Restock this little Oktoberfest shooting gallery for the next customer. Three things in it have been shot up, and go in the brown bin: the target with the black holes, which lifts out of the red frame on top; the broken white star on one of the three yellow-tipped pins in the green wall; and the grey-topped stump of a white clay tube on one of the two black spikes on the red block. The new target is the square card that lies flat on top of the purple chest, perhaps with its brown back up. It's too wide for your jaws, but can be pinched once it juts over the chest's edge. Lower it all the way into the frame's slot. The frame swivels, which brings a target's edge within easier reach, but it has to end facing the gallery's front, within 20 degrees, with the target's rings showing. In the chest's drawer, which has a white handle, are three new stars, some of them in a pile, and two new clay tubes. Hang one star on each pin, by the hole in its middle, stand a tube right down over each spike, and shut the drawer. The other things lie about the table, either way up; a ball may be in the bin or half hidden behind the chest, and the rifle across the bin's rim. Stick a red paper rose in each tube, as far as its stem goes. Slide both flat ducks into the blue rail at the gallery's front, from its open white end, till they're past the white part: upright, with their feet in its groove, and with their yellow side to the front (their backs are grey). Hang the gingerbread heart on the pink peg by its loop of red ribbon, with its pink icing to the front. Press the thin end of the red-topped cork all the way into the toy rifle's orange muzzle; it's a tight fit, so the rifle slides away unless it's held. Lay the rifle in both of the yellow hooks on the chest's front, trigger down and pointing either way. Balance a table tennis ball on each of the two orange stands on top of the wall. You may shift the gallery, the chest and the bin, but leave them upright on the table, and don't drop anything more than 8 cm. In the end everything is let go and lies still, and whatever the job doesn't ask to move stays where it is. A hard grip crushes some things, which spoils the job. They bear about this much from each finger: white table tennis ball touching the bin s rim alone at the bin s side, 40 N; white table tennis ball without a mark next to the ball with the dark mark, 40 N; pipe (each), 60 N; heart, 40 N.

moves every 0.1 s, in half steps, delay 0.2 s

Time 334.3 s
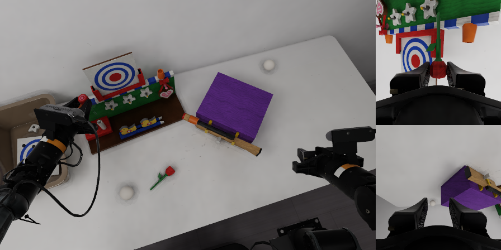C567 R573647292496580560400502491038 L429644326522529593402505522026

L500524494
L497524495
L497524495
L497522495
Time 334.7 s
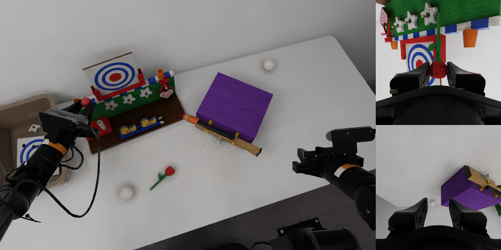C567 R573647292496580560400502491038 L430647326526528592404499528026

L499516496
L499510496
L499506496
L499506496
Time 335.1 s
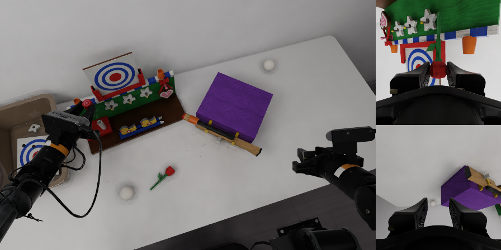C567 R573647292496580560400502491038 L430649326526528592404499527026

L499506496
L499504496
L499504496
hold
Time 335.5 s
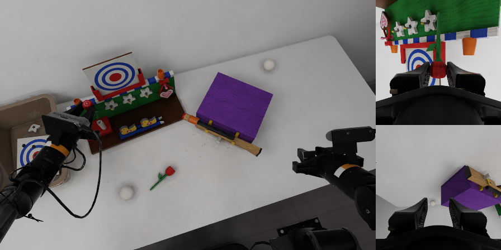C567 R573647292496580560400502491038 L430650325526528593404499527026

hold
hold
hold
L498504501
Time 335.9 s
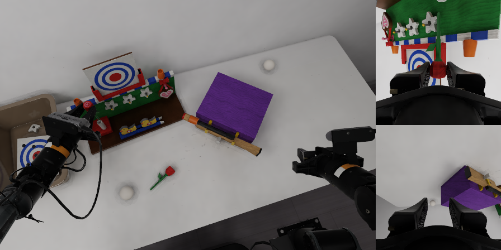C567 R573647292496580560400502491038 L430650325526528592404500527026

L497510503
L494514505502500501500
L494516507504500501500
L494510505
L495504503
hold
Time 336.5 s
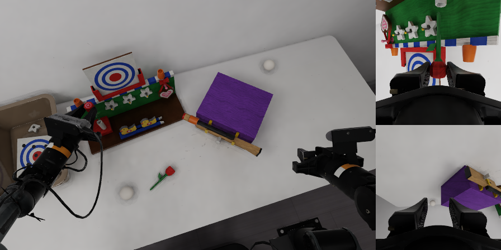C567 R573647292496580560400502491038 L430653326526527593404500527026

hold
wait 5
L499500496501498498500
L497500491503496497500
L497500491
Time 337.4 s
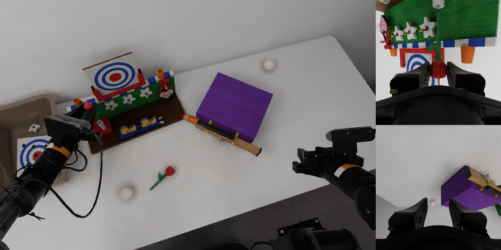C567 R573647292496580560400502491038 L429653326526526593404500527026

L499498496
L501496498
L501496498
L502496499
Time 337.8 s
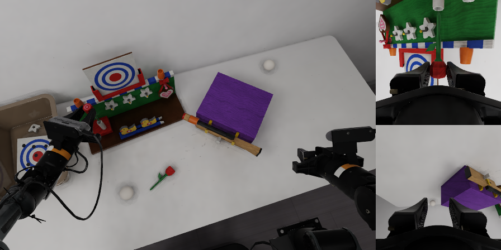C567 R573647292496580560400502491038 L429654325525525594403500526026

L502496499
hold
hold
hold
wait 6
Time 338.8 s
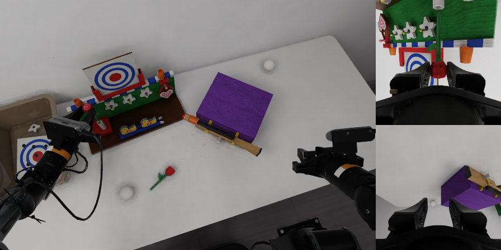C567 R573647292496580560400502491038 L429653325525525594403500525026

L500504500
L500506500
L500510500
L501512498
L501514498
L500518500
L500524500
L500530500
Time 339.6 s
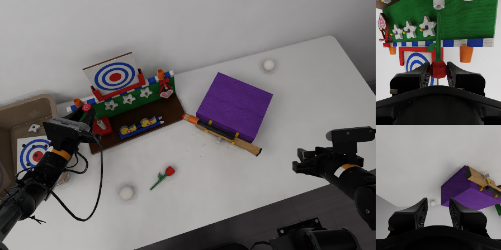C567 R573647292496580560400502491038 L429653324525524594403500525026

L500532500
L500532500
L500528500
L500528500
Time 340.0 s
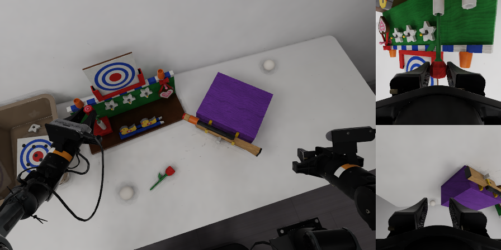C567 R573647292496580560400502491038 L429656324525524594403500525026

L500528500
L500526500
L500520500
L500516500
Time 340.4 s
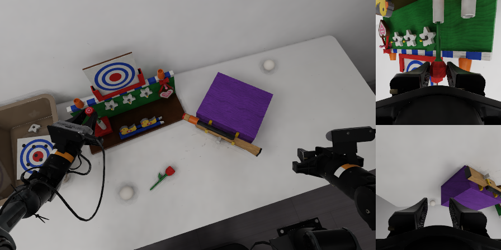C567 R573647292496580560400502491038 L429658324525524594403500525026

L500514500
L500514500
L500512500
L500510500
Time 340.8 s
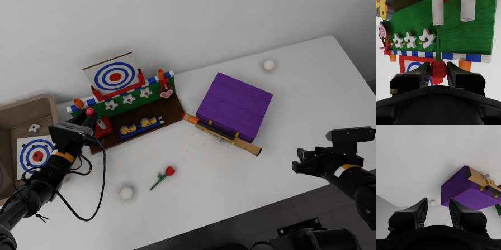C567 R573647292496580560400502491038 L429659324525524594403500525026

L500506500
hold
hold
hold
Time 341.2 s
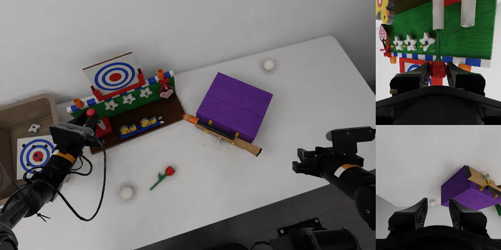C567 R573647292496580560400502491038 L429661324525525594403501525026

hold
L500500500502500501514
L500500500502500501511
L500500500500500500505
hold
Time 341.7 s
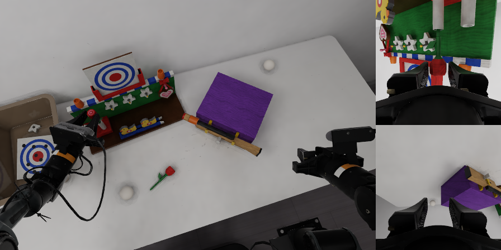C567 R573647292496580560400502491038 L429661324525525594403501525031

hold
hold
hold
hold
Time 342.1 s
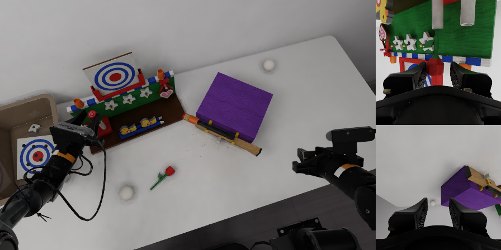C567 R573647292496580560400502491038 L429660325525524594403500525037

hold
hold
L493496475499500502510
L486488450499500502510
L507488433496504507505
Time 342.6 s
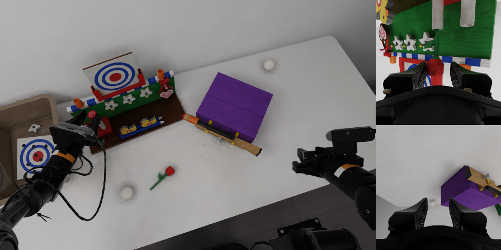C567 R573647292496580560400502491038 L429661324525525594403501525039

L531484432492506512500
L532486455495506511500
L549500475489508516500
L565512484484510520500
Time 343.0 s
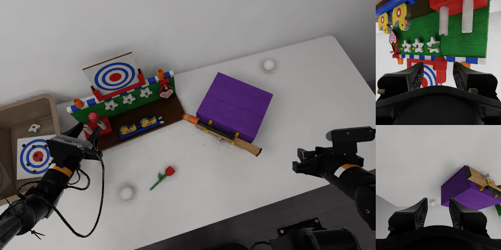C567 R573647292496580560400502491038 L430660314524530592403500526046

L575518485481510522500
L576522483478508525500
L574524482476508526500
L560520487479506523500
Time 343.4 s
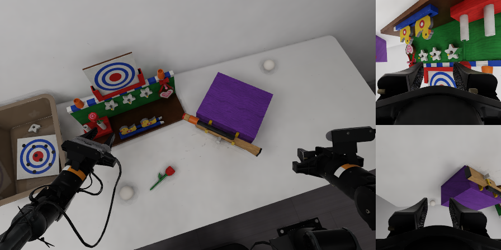C567 R573647292496580560400502491038 L441663310526541587405494532046

L560518487478506525500
L566514488477506527500
L552504494484506520500
L550504492481506522500
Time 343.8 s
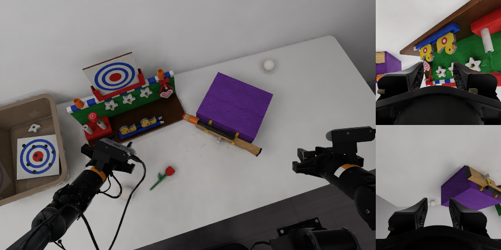C567 R573647292496580560400502491038 L452669306523558578408487538046

L556506487476506524500
L564508481469508526500
L565508478467510528500
L560508474463510527500
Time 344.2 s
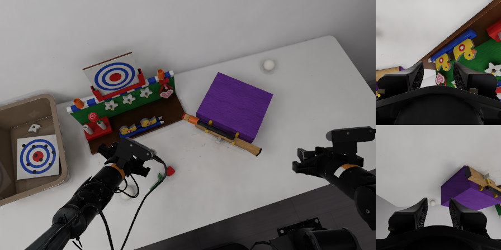C567 R573647292496580560400502491038 L461673303518572567412480544046

L559512470459512525500
L554514466455510524500
L550512467456512522500
L546510464454514520500
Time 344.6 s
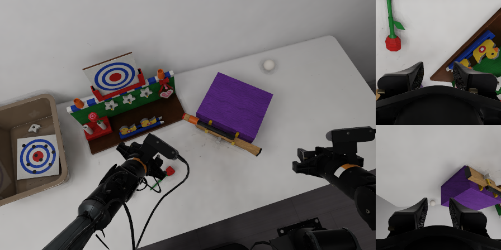C567 R573647292496580560400502491038 L470674300510584553418478552046

L544508463456516516500
L542508464454516514500
L537508467455516510500
L526504476467514505500
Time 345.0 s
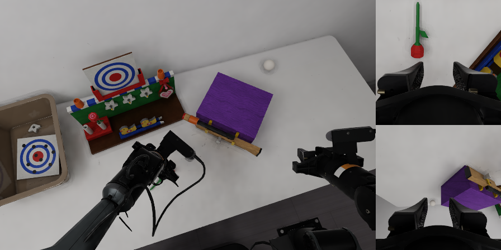C567 R573647292496580560400502491038 L479676293502596526424484563046

L517510486479510502500
L512514493485508500500
L511516497490506499500
L509516498492506498500
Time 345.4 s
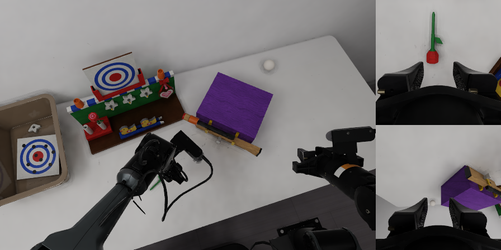C567 R573647292496580560400502491038 L482678290499600509428494570046

L506514500492506498500
L508512502492504498500
L508512500492504500500
L506508502494504498500
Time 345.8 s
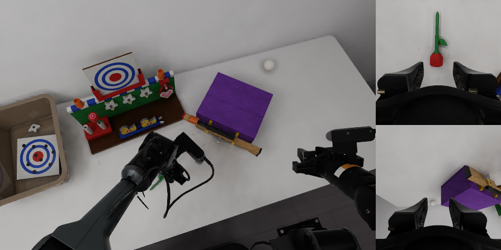C567 R573647292496580560400502491038 L483682289500600504430497571046

L503502503
L503498503
L501496504
L501496504
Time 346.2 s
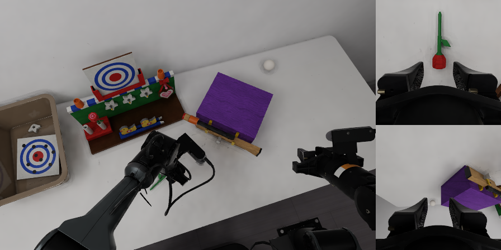C567 R573647292496580560400502491038 L484684288500600501431499572046

L500496506
L501496504
hold
hold
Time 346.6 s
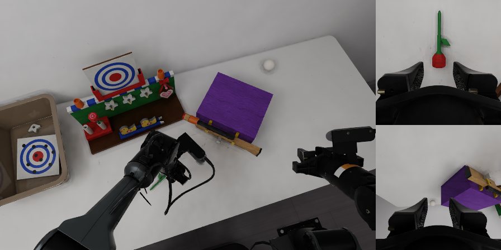C567 R573647292496580560400502491038 L484683289501600501431500573046

hold
L502516501
L504530501
L504536501
L504534501
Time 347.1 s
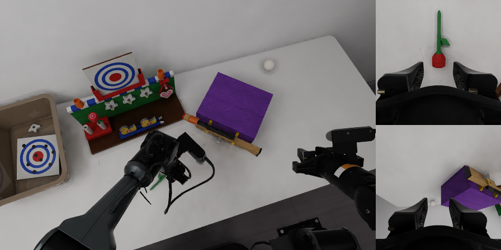C567 R573647292496580560400502491038 L484684289501600500431500573046

L504526499
L503524497
L503522497
L501524496
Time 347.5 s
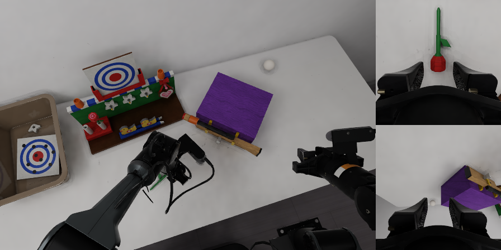C567 R573647292496580560400502491038 L485688290501600500431500573046

L501524496
L502526494
L502520494
L502514494
